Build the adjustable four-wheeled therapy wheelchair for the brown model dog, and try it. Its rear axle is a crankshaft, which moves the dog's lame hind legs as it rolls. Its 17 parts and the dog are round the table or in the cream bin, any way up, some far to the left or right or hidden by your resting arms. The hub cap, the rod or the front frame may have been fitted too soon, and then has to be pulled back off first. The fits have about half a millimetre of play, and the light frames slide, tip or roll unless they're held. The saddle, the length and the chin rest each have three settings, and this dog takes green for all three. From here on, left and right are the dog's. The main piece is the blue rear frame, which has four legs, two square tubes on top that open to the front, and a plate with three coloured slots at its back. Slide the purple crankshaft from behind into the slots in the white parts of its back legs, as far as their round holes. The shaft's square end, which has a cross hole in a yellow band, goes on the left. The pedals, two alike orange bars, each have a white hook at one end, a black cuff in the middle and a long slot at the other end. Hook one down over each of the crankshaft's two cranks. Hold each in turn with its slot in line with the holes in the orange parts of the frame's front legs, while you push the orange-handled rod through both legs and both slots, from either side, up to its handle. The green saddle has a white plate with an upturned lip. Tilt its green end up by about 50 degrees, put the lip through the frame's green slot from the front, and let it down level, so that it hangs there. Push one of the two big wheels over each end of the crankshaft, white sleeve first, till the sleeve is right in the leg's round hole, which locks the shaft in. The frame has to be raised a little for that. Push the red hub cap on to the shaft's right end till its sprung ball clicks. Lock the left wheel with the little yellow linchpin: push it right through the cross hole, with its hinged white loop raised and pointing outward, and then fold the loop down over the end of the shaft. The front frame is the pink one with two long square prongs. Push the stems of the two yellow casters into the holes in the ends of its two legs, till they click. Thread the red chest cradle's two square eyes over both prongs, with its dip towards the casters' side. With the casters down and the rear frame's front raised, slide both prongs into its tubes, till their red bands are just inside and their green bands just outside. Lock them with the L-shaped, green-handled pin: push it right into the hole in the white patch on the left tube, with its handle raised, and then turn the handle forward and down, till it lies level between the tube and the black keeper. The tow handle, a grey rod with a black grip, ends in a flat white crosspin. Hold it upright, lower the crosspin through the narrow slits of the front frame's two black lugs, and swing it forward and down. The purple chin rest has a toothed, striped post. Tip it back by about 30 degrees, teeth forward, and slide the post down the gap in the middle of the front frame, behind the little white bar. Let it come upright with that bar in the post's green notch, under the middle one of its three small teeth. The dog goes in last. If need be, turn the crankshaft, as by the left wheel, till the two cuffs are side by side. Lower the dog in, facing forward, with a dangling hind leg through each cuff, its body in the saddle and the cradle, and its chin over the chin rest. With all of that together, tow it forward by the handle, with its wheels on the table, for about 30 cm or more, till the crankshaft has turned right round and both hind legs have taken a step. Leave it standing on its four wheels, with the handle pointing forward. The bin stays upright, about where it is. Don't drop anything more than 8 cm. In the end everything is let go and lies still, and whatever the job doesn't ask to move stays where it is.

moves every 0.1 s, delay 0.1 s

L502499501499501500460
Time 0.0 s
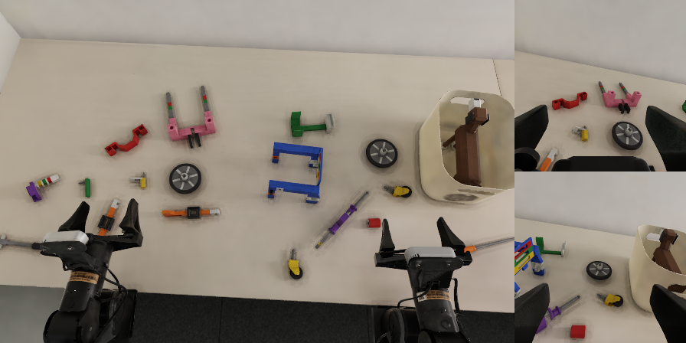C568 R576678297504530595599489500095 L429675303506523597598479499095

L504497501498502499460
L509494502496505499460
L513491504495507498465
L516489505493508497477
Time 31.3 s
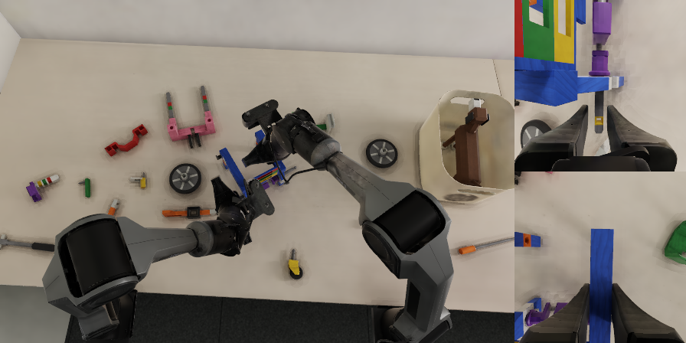C568 R510704342485597521587503549018 L484710316497585553546548426017

hold
hold
hold
hold
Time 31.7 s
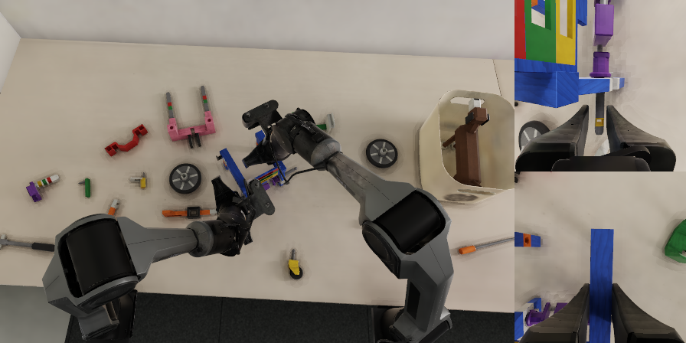C568 R510704342485597521587502549018 L485710316498585553547548426017

hold
hold
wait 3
R499499501500500500514
R499500501500500500509
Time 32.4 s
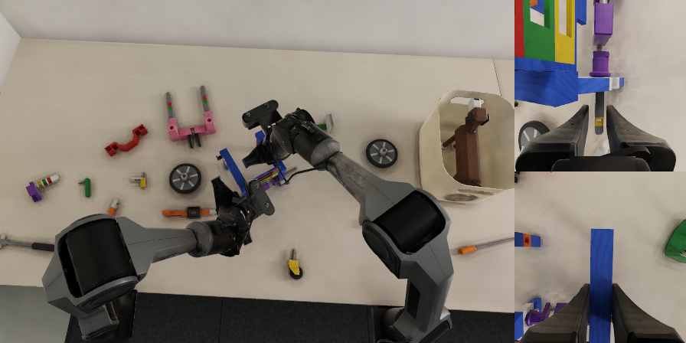C568 R510704342486597521587502549019 L485710316498585553546548425017

R499500500500500500507
R497495503
R496492505503500502500
R496492505503500502500
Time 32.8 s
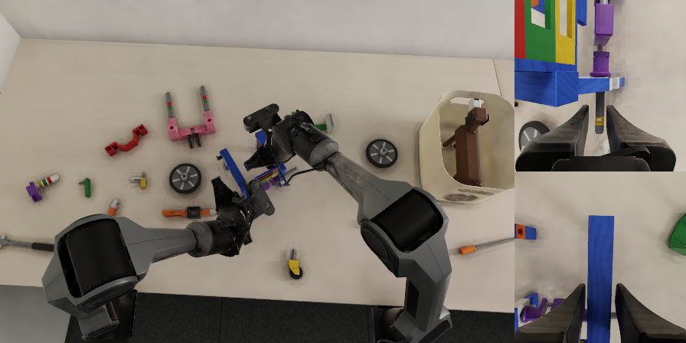C568 R511706340488598518587502549027 L485710316498585553546548425017

R496492505503500502500
R496493505503500502500
R497493504502500502500
R497494504
R498496502
R499498501
hold
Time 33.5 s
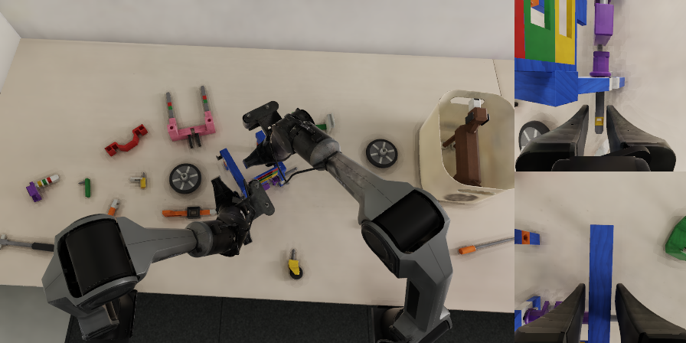C568 R510705341486597520587502549027 L485710316498585553546548425017

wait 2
R500498499
R501495499
R502490497
R503485495
R508481493
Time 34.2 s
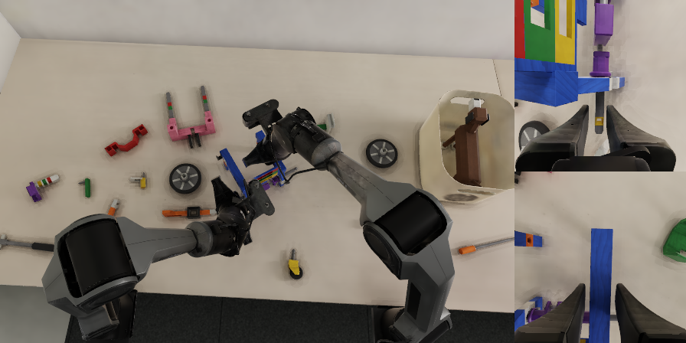C568 R510702341485597522587502549027 L485710316498585553546548425017

R513479493499501499500
R523478493500503500500
R532478493501504501500
R545477490503505502500 L500498499
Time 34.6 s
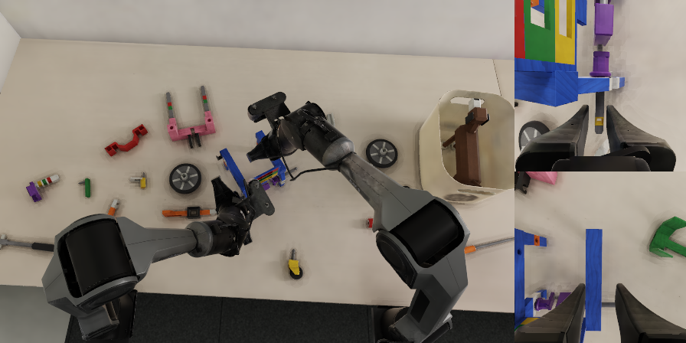C568 R515693341484595525589503546027 L485710316498585553546548425017

R553476487504506503500 L500496497
R558475484506508504500 L500490493
R560474481508509505500 L499486490
R561478475509509505500 L494479492499495499500
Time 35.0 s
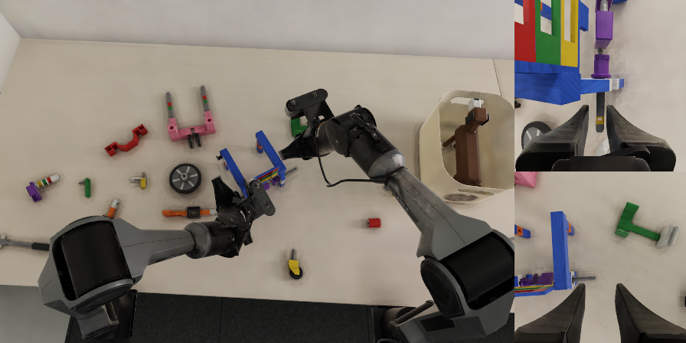C568 R533683336482593533593504538027 L485707314499584553546548425017

R562481471510510504500 L489473495499491498500
R560487465511511503500 L476475504496481494540
R559491461511511503500 L467479512493473490540
R551498461511511502500 L462490518489467487540
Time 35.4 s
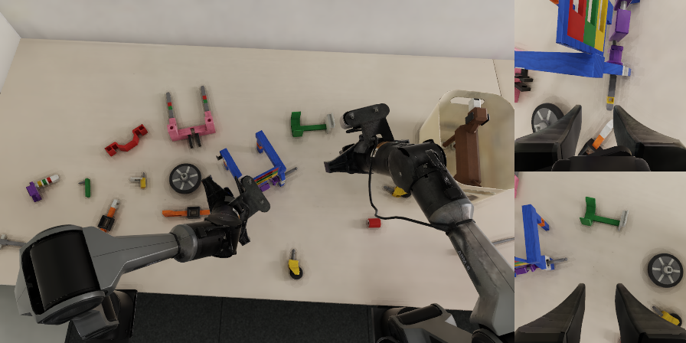C568 R553675326483586548597504526027 L479700314496587550561542433050

R543502463510510501500 L461498519488464485540
R530506471508507500500 L464504518488463484532
R521507478505505499500 L468506518489463482515
R511506488502503499500 L471506520491464480500
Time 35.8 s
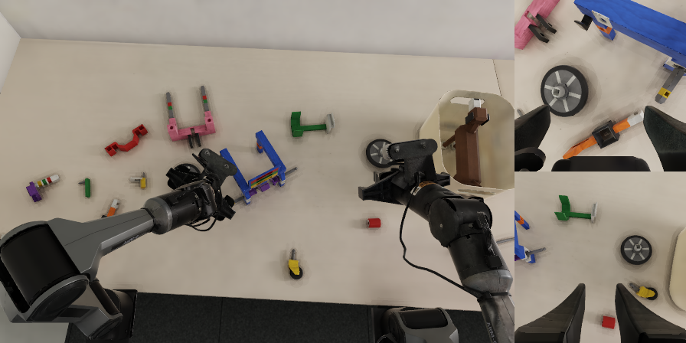C568 R565675316488580558599503516027 L465701319490593534589524461093

R505505494 L473506522493464479500
R502505498 L477505521496469481500
R501505499 L481505520497473484500
R501506499 L490509516499483490500
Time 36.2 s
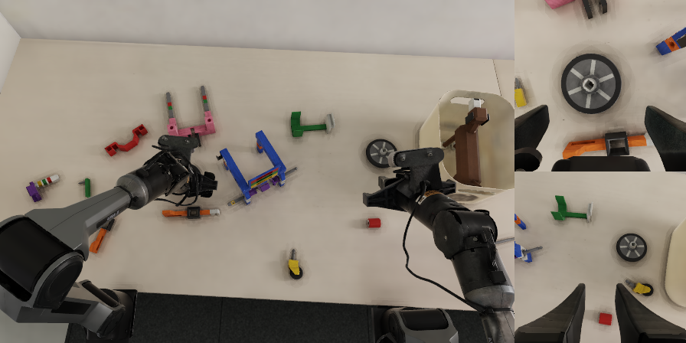C568 R566675315488579560599503515027 L456703325498597526600503497093

R501506498 L497513512499492494500
R501505499 L502511508500497497500
R500503499 L503506506
L502503504
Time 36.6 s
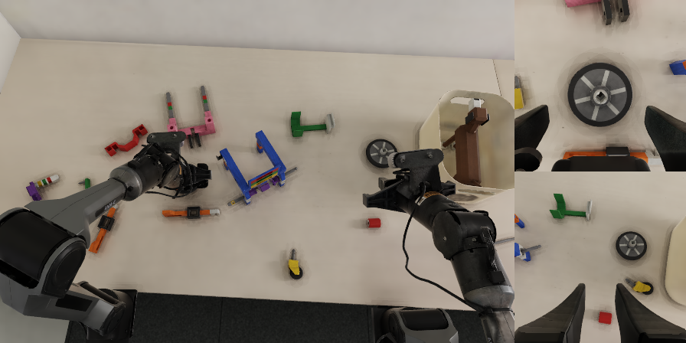C568 R566676314489580559599503515027 L455706328500597525600499504093

L502503503
L502503503
L502502503
L501501503
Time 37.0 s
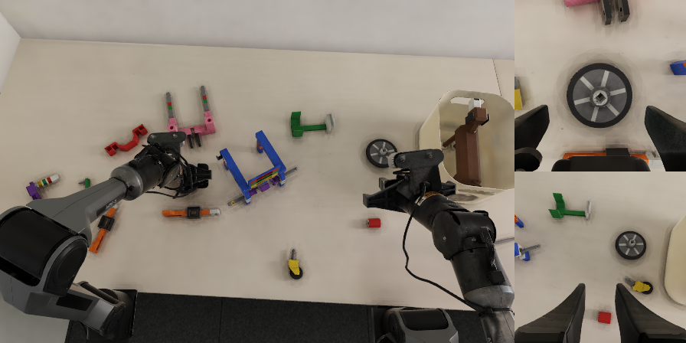C568 R566676314489580559599502515027 L455706327500597524600499504093

L501500502
L501499502
L501499502
hold
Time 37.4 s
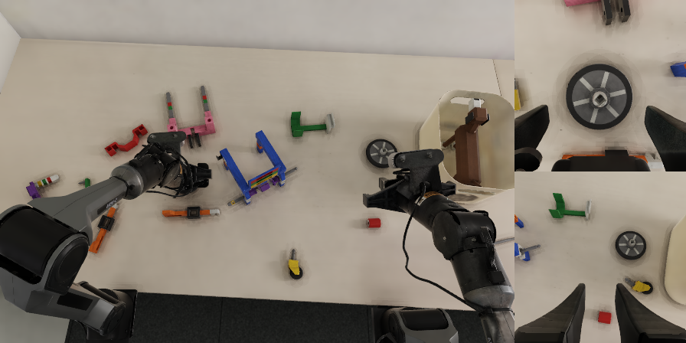C568 R566676314489580559599502515027 L456706328501597525600498505093

hold
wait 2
L501505501
L501510503
L501515504
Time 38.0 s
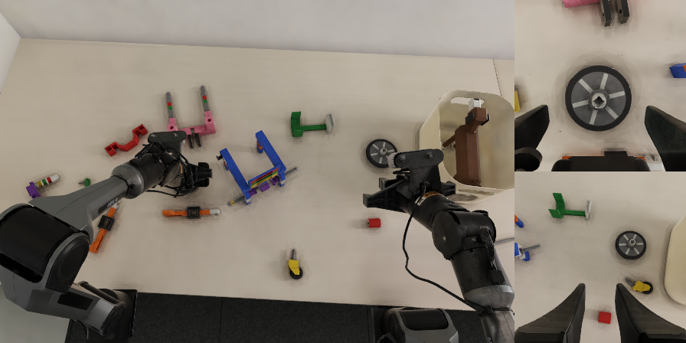C568 R566676314489580559599502515027 L456707328501597524600498504093

L500517505
L500518505
L499518505
L499515503
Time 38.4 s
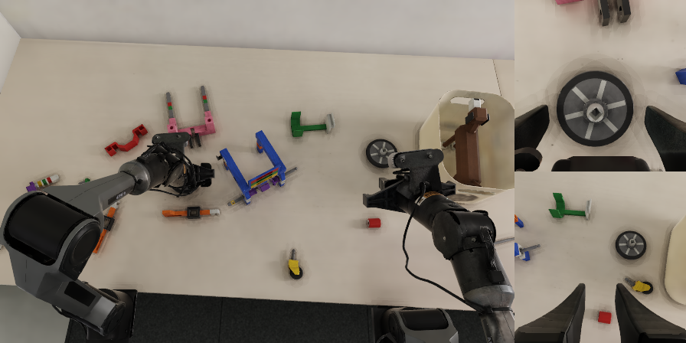C568 R566676314489580559599502515027 L457713331501597525600497504093

L498512502499501500500
L498507501
L498504500
hold
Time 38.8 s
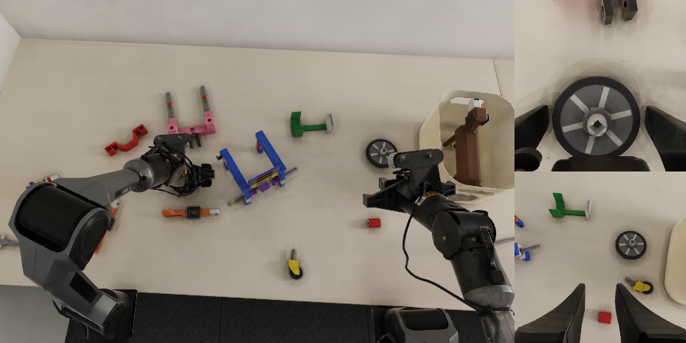C568 R566676314489580559599502515027 L456716331501597524600498504093

hold
L500500499500500500460
L500500499500500500460
L500500499500499500460
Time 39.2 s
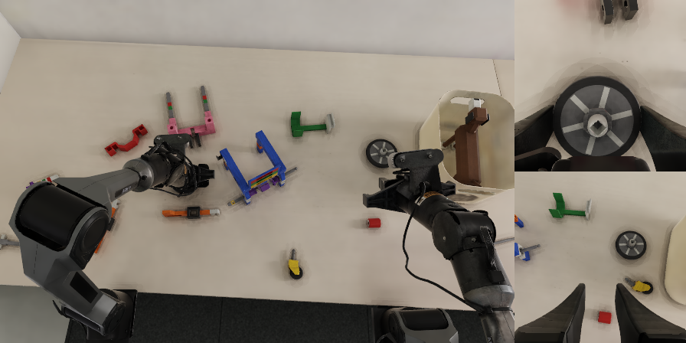C568 R566676314489580559599502515027 L456716331502597524600498504079

L500500499500500500460
L500500499500500501460
L500500499500500501460
hold
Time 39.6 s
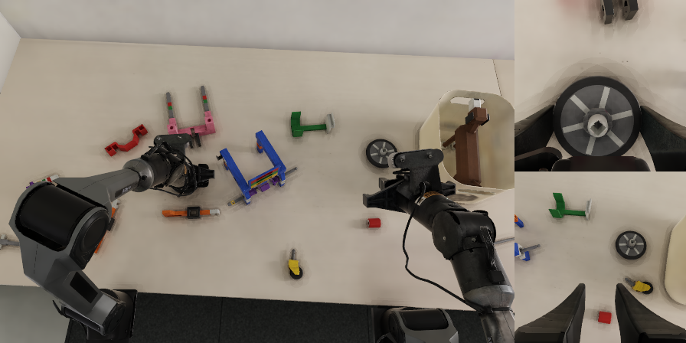C568 R566676314489580559599502515027 L456716331501597524600497504079

hold
hold
hold
L500498499
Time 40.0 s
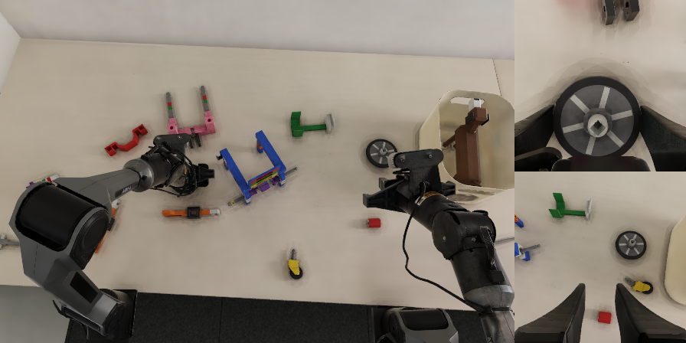C568 R566676314489580559599502515027 L456716331501597524600498504079

L500495499
L500487499
L500479501
R497500506503501502500 L504465505503499498490
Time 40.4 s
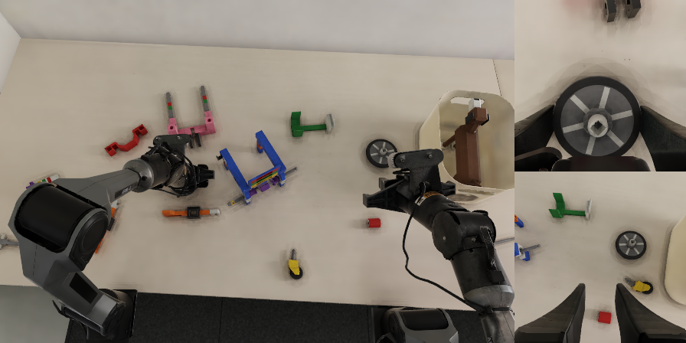C568 R566676314489580559599502515027 L456714331500597523600499504079

R493499511505503504500 L508456507505498496490
R481496522510506510500 L515444508508497492490
R470493530513508515500 L519437508510496490490
R457489531515507521500 L531435507511495485490
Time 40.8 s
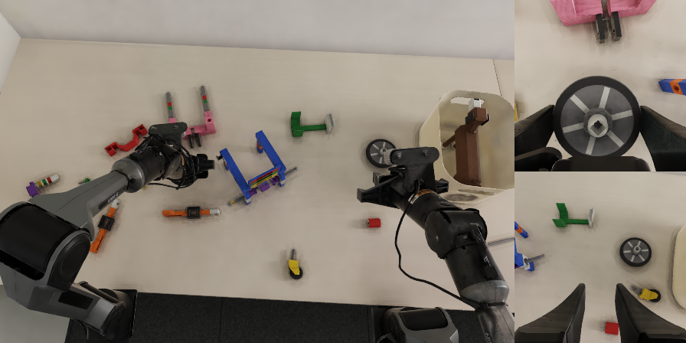C568 R561676320486574565599509511027 L459699333505595530600493507079

R449487530516505524500 L540437505511493481490
R442485522514501527500 L551443504510491475490
R437484515512498529500 L557448503508490472490
R435484504509494530500 L563454503506490469490
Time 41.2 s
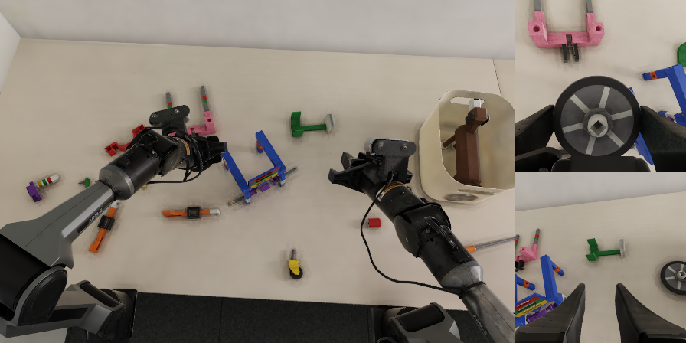C568 R542673329470557576593534512027 L473682334522589541595471513079

R435484497507493530500 L567456504505489466490
R437485489503491531500 L562459504504490468490
R439485484500488530500 L556461503502491470490
R447488483498488525500 L542469502501493477490
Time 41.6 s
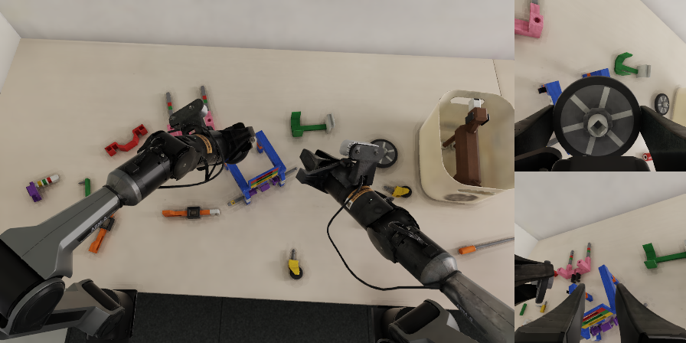C568 R519669327447540575576562521027 L493671334544577547578442521080

R455490484498489520500 L531476502501494482490
R470495494499493512500 L518485502501496489490
R481498502500497506500 L509490503501498494490
R490499504 L505493504501499496490
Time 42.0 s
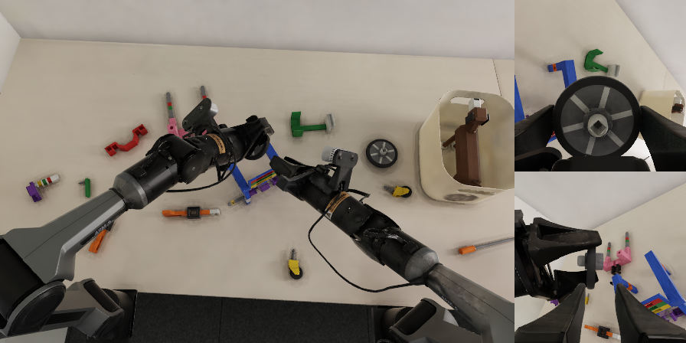C568 R507668323435532568563574525027 L500667333552571548569432525080

R495495504 L504493504501500497490
R497492504 L503494504
R498491503502500502500 L503493504
R498492503 L502494503
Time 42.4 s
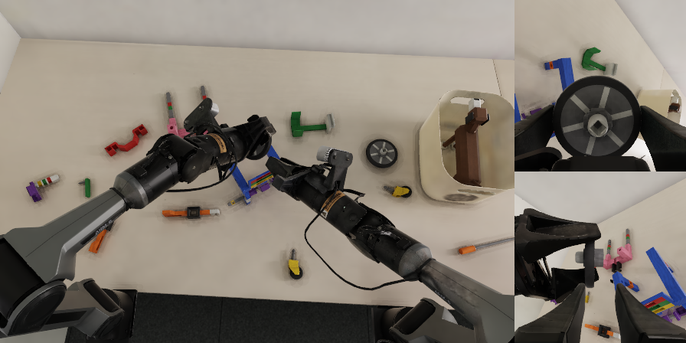C568 R506669324434533568563574525027 L501666333553570548568431525080

R498492503 L501496503
R499493503 L500498502
R500496502
hold
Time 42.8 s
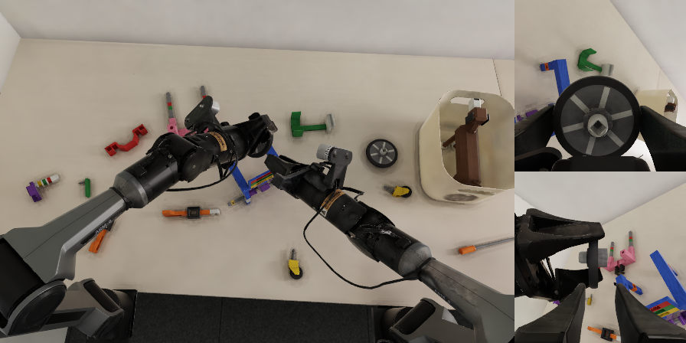C568 R505667324434531568561574526027 L501665334554569549567430525080

hold
hold
R495500503501500500500
R489499506502500500500
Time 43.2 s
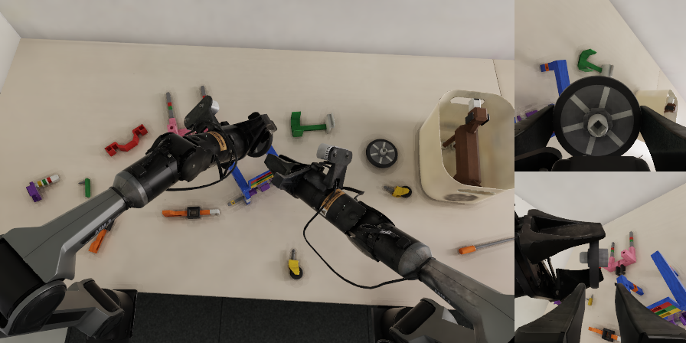C568 R505667325434531568561575526027 L501665334554569549567430525080

R485501510
R484502512
R488503511
R491503509
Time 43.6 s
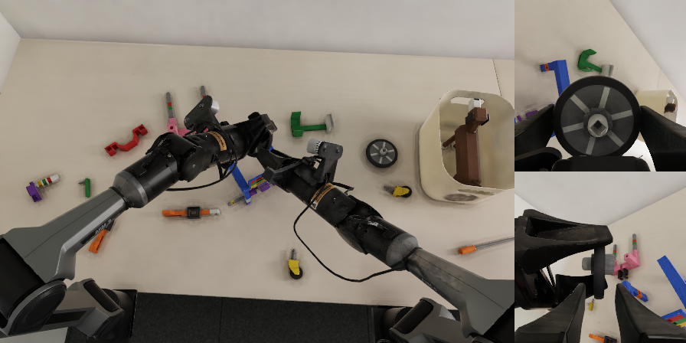C568 R501667328434530569561574527027 L501665334554569549567430525080

R495502505
R497501502
hold
hold
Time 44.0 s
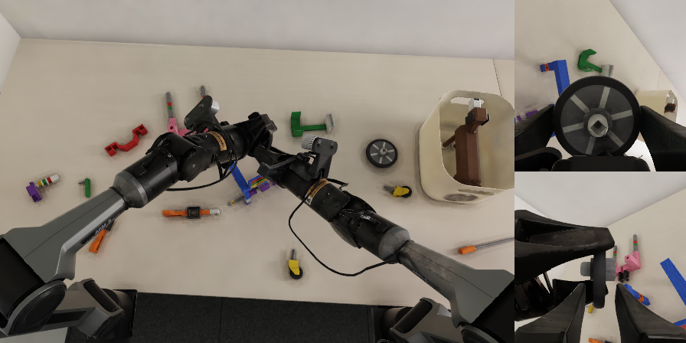C568 R500668330434530569561574527027 L501665334554569549567430525080

R499500499501499500473
R499500499501499500473
R499500499501500500487
R500501499500500500491
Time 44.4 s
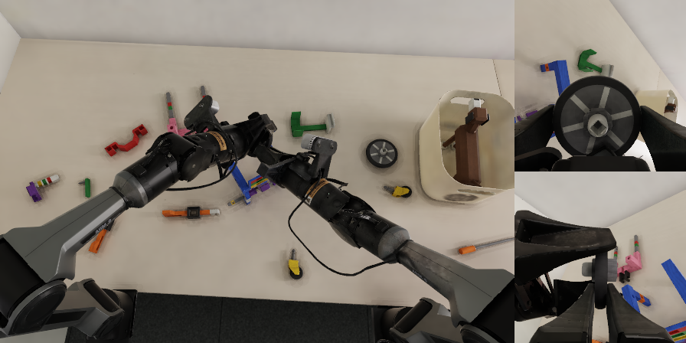C568 R499668330434529569561574528010 L501665334554569549567430525080

R500501499500500500491
R500501499500500500491
hold
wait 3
L500501499500499500514
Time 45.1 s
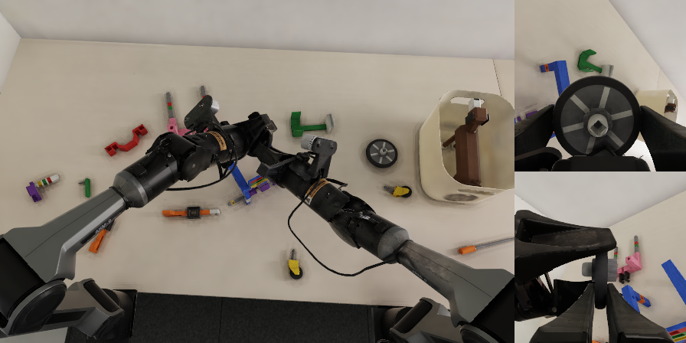C568 R499668330434529569561574528010 L501665334554569549568430524080

L500501499500500500509
L500501500500499500507
hold
hold
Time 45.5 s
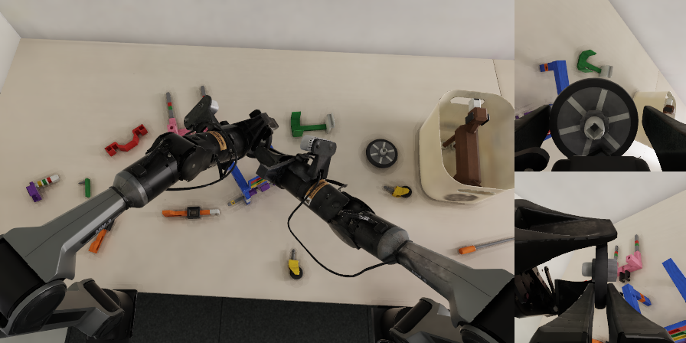C568 R499668330433529569561574528010 L501665334554569549566430526088

hold
hold
hold
hold
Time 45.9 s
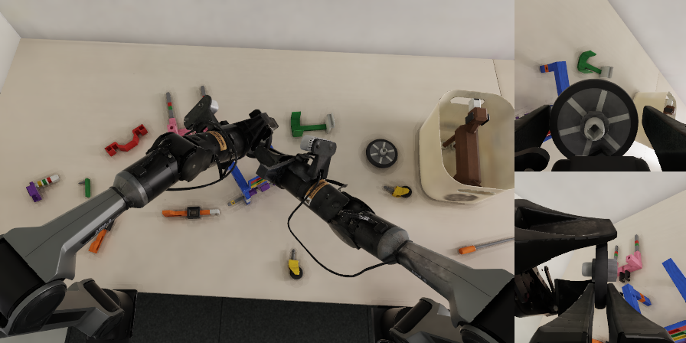C568 R499668330433529569561574528010 L501665334553569550567430525088

hold
R502502501
R505504501
R509507502501500499491
R513510502501500498491
R515513501
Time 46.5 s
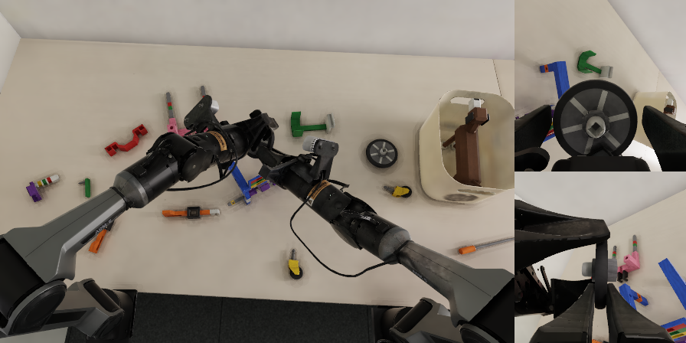C568 R501670330434529569562573528010 L501665334553569550567430525088

R516514500500499498491
R515517499502497495491
R513520498504494493491
R503522497509487487491
